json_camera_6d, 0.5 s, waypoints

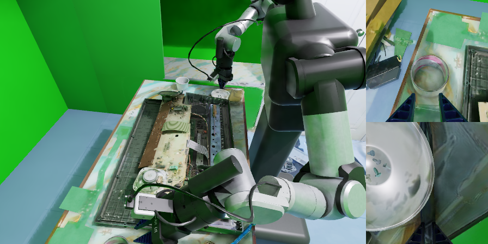R 227 -201 1233, 0 74 68, -65 -51 56, 9. L -109 266 498, -78 51 36, -11 -67 73, 27. Camera 702, 0 -73 -68
{"right": {"position": [0.227, -0.201, 1.233], "rotation": [-0.757, 0.442, -0.481, -0.653, -0.514, 0.556], "gripper": 0.009}, "left": {"position": [-0.109, 0.266, 0.498], "rotation": [-0.613, -0.534, -0.582, -0.106, -0.675, 0.730], "gripper": 0.027}}

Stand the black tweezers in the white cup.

{"right": {"position": [0.212, -0.204, 1.236], "rotation": [-0.890, 0.310, -0.333, -0.455, -0.605, 0.653], "gripper": 0.000}, "left": {"position": [-0.109, 0.266, 0.498], "rotation": [-0.613, -0.535, -0.581, -0.105, -0.674, 0.731], "gripper": 0.028}}
